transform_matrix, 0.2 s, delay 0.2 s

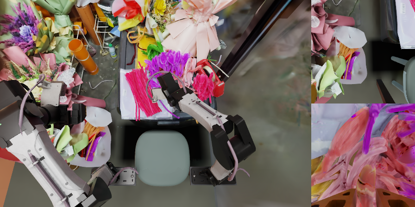R 411 -48 94, 58 -6 -81, 80 22 56, 16. L 225 345 311, 43 -1 -90, -1 -100 0, 94. Camera 43 42 869, 35 -1 -94, 0 -100 1
right matrix: -0.148 0.800 0.582 0.411 0.973 0.223 -0.060 -0.048 -0.178 0.558 -0.811 0.094; gripper: 0.016
left matrix: 0.901 -0.008 0.433 0.225 -0.006 -1.000 -0.008 0.345 0.433 0.005 -0.901 0.311; gripper: 0.094

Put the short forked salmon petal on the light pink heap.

right matrix: -0.131 0.785 0.606 0.441 0.973 0.220 -0.075 -0.070 -0.192 0.579 -0.792 0.079; gripper: 0.000
left matrix: 0.901 -0.009 0.433 0.225 -0.006 -1.000 -0.008 0.345 0.433 0.005 -0.901 0.311
